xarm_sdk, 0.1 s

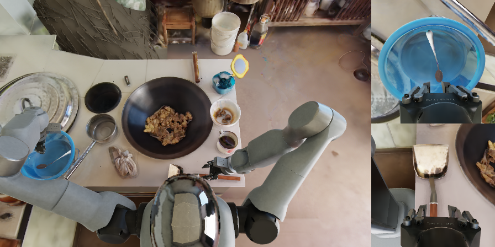R 234 -75 66, 5 52 -85, 100 -10 -1, 46. L 316 713 194, -12 40 -91, -96 -28 0, 25. Camera -12 -9 1210, 42 2 -91, 0 -100 -2
right.set_servo_cartesian([234.4, -74.7, 65.7, -179.6, -31.7, 84.3])
right.set_gripper_position(386)
left.set_servo_cartesian([316.3, 713.2, 194.2, 179.9, 24.8, -74.0])
left.set_gripper_position(212)

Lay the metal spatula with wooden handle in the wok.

right.set_servo_cartesian([228.4, -72.7, 63.8, -179.6, -31.7, 85.2])
right.set_gripper_position(383)
left.set_servo_cartesian([316.5, 713.2, 194.3, 179.9, 24.8, -73.9])
left.set_gripper_position(211)
